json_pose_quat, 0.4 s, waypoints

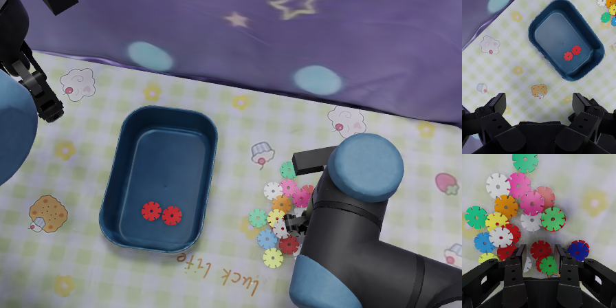R 273 -155 37, 0 0 -100, 31 -95 0, 37. L 326 230 311, -1 1 -100, -68 -73 0, 85. Camera 79 -35 802, 37 5 -93, 13 -99 0
{"right": {"position": [0.273, -0.155, 0.037], "rotation": [0.000, -0.987, -0.158, 0.001], "gripper": 0.037}, "left": {"position": [0.326, 0.230, 0.311], "rotation": [0.002, -0.930, 0.368, 0.006], "gripper": 0.085}}

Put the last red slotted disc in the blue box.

{"right": {"position": [0.273, -0.155, 0.019], "rotation": [0.001, -0.987, -0.158, 0.002]}}
